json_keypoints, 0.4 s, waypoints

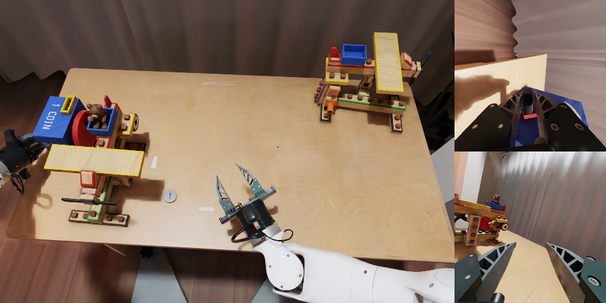R 408 -29 141, 83 55 12, 51 -82 26, 53. L 514 515 64, 85 -17 -50, 50 -1 87, 17. Camera 105 -46 829, 47 3 -88, 7 -100 0
{"right": {"points": [308.7, -94.7, 126.7, 389.1, 1.4, 132.1, 426.4, -58.8, 150.8]}, "left": {"points": [411.5, 535.6, 124.0, 523.1, 515.1, 80.6, 504.3, 515.5, 48.3]}}

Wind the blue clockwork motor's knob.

{"right": {"points": [308.5, -94.9, 126.8, 388.8, 1.5, 132.2, 426.5, -59.3, 151.0]}, "left": {"points": [438.9, 533.5, 113.9, 548.1, 512.6, 66.6, 534.0, 513.0, 42.3]}}
